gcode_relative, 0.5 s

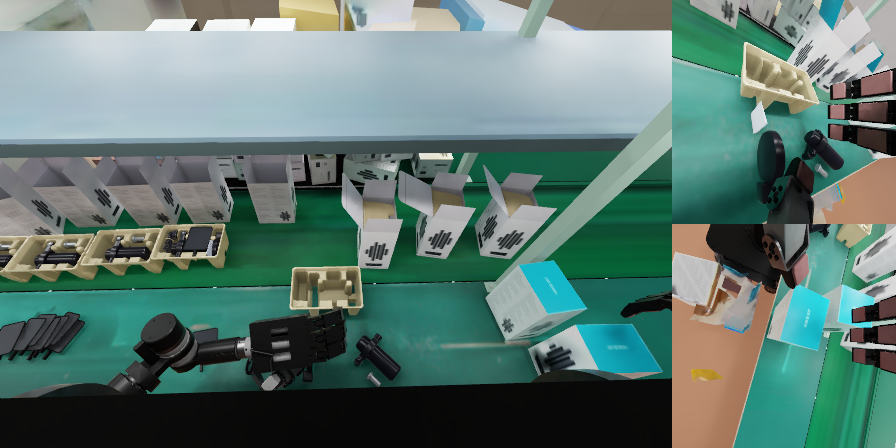R 235 -690 323, 26 85 -46, 77 -47 -44, 100, tips -34 87 164, 25 194 214, 20 220 190, 21 239 159. L 324 38 146, -47 -63 -62, -74 66 -11, 77, tips -25 -97 159, -11 -177 185, -16 -200 160, -15 -218 130. Base. Camera 114 -1 938, 61 -2 -79, -3 -100 1

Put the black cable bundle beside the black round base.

T1 G91 G1 X0.0 Y0.0 Z0.0 A0.0 B0.0 C0.0 S99.7
T2 G91 G1 X-1.1 Y29.9 Z-0.4 A0.3 B-0.3 C-1.4 S76.2
